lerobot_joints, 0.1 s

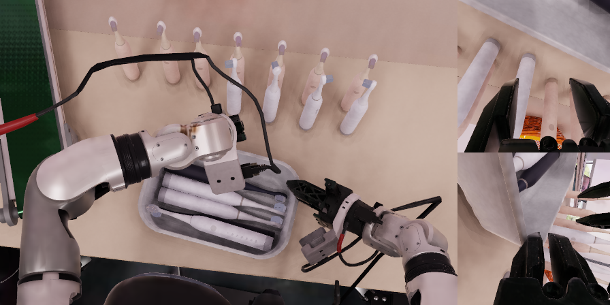R joints -43 -60 61 28 -55 -46 -32, 287 -104 76, 35 86 -37, 13 35 93, 6. L joints -85 32 -80 14 30 -2 -69, 353 22 100, 39 -1 -92, -34 93 -16, 41. Camera 71 -41 972, 27 5 -96, 18 -98 0
{"right_j1.pos": -42.7, "right_j2.pos": -60.2, "right_j3.pos": 60.9, "right_j4.pos": 28.3, "right_j5.pos": -55.0, "right_j6.pos": -46.2, "right_j7.pos": -32.5, "right_grip.pos": 8, "left_j1.pos": -85.0, "left_j2.pos": 32.1, "left_j3.pos": -79.7, "left_j4.pos": 14.3, "left_j5.pos": 29.9, "left_j6.pos": -2.1, "left_j7.pos": -69.3, "left_grip.pos": 50}

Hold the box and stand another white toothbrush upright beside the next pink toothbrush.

{"right_j1.pos": -42.5, "right_j2.pos": -60.4, "right_j3.pos": 61.2, "right_j4.pos": 28.1, "right_j5.pos": -54.6, "right_j6.pos": -46.3, "right_j7.pos": -31.3, "right_grip.pos": 10, "left_j1.pos": -82.7, "left_j2.pos": 37.1, "left_j3.pos": -73.3, "left_j4.pos": 4.1, "left_j5.pos": 20.8, "left_j6.pos": 6.0, "left_j7.pos": -76.0, "left_grip.pos": 51}
